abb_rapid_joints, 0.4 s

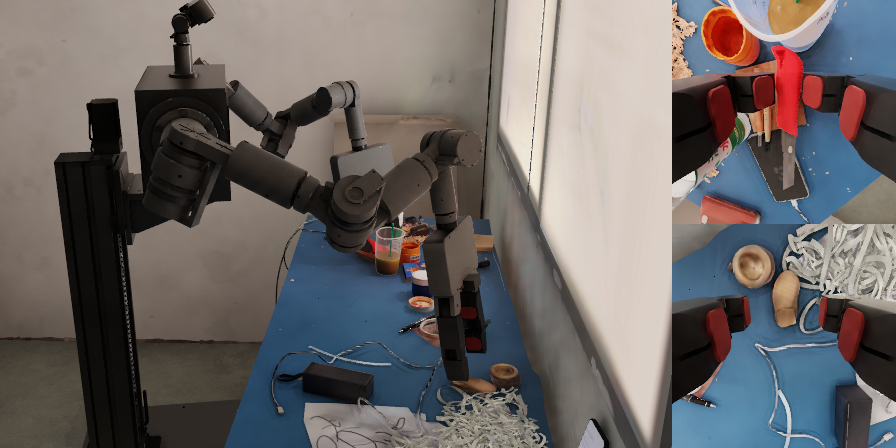R joints -23 66 47 -71 43 109 60, 549 -386 64, 16 -13 -98, -57 -82 1, 106. L joints -133 -70 139 -104 -43 105 12, 495 308 44, 16 -11 -98, -94 -32 -11, 13. Camera 76 -1767 884, 13 93 -34, 99 -14 0
T_ROB_R: MoveAbsJ [-23.4,66.5,47.0,-71.1,43.0,109.5,60.3], vmax, fine, tool0;
T_ROB_R: g_MoveTo 106.0;
T_ROB_L: MoveAbsJ [-132.7,-70.1,138.5,-104.2,-43.3,104.8,12.3], vmax, fine, tool0;
T_ROB_L: g_MoveTo 12.9;

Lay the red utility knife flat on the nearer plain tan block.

T_ROB_R: MoveAbsJ [-24.5,66.2,46.8,-72.9,43.0,109.0,60.5], vmax, fine, tool0;
T_ROB_R: g_MoveTo 68.2;
T_ROB_L: MoveAbsJ [-133.0,-69.9,137.8,-104.7,-44.1,105.2,12.3], vmax, fine, tool0;
T_ROB_L: g_MoveTo 58.0;
